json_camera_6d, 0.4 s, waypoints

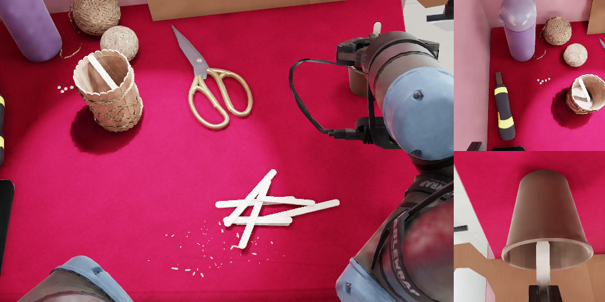R 213 -155 763, 8 -39 92, -100 0 9, 8. L -325 -172 471, 10 6 99, 99 -4 -10, 88. Camera 700, -8 -51 -86
{"right": {"position": [0.213, -0.155, 0.763], "rotation": [0.032, 0.921, 0.389, -0.996, -0.003, 0.089], "gripper": 0.008}, "left": {"position": [-0.325, -0.172, 0.471], "rotation": [-0.031, -0.997, 0.064, 0.994, -0.038, -0.100], "gripper": 0.088}}

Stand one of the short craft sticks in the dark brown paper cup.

{"right": {"position": [0.214, -0.135, 0.779], "rotation": [0.038, 0.920, 0.390, -0.995, 0.001, 0.095], "gripper": 0.023}, "left": {"position": [-0.325, -0.172, 0.471], "rotation": [-0.031, -0.997, 0.064, 0.994, -0.038, -0.100], "gripper": 0.088}}
